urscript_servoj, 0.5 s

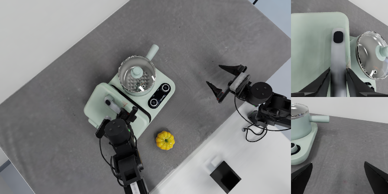R joints 21 34 16 0 10 0, 279 -239 151, 92 13 -36, 17 -98 7, 82. L joints -21 88 74 -31 4 -40, 406 147 197, 63 -29 -72, 15 -86 48, 23. Camera 303 122 909, 12 -12 -99, -66 -75 0
servoj([0.3599, 0.6014, 0.2777, 0.0010, 0.1809, -0.0058]) # right
rq_move(17) # right
servoj([-0.3584, 1.5296, 1.2974, -0.5336, 0.0727, -0.6931]) # left
rq_move(187) # left

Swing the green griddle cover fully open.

servoj([0.4676, 1.0075, 0.6684, -0.2015, 0.2099, 0.0952]) # right
rq_move(40) # right
servoj([-0.1486, 1.4014, 1.1980, -0.4876, 0.3373, -0.6782]) # left
rq_move(255) # left
